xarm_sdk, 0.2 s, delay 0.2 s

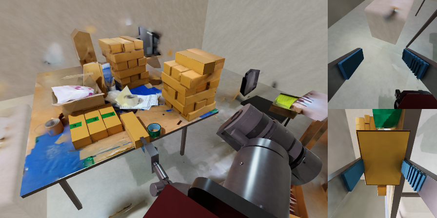R 494 -512 31, 91 -42 1, 1 0 -100, 62. L 465 379 2, 74 2 -67, 2 -100 -1, 74. Base. Head -55 35. Camera 22 -62 735, 47 -67 -58, -82 -58 0
right.set_servo_cartesian([493.5, -512.4, 31.0, -89.6, 0.1, -115.1])
right.set_gripper_position(712)
left.set_servo_cartesian([464.6, 378.9, 2.0, -179.3, -47.6, 0.4])
left.set_gripper_position(850)
base.move(0.0, 0.0, 0.0)
head.move(-54.8, 35.5)

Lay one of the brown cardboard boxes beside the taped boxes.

right.set_servo_cartesian([484.6, -512.2, 33.1, -89.4, 0.1, -115.4])
right.set_gripper_position(850)
head.move(-54.7, 35.5)
